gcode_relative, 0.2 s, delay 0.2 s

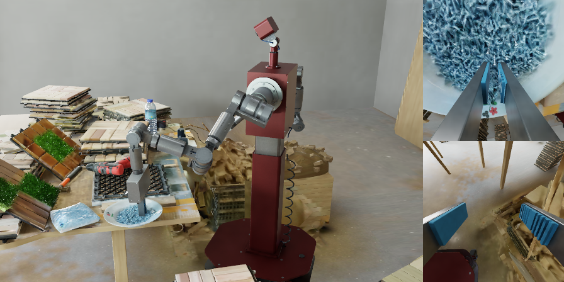R 392 -378 -54, 72 -1 -70, -2 -100 -2, 74. L 310 679 30, -3 -6 -100, 20 -98 5, 11. Base. Camera -432 2032 868, 31 -89 -34, -94 -33 0

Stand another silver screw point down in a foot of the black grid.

T2 G91 G1 X0.0 Y0.0 Z0.0 A0.0 B0.0 C0.0 S0.0
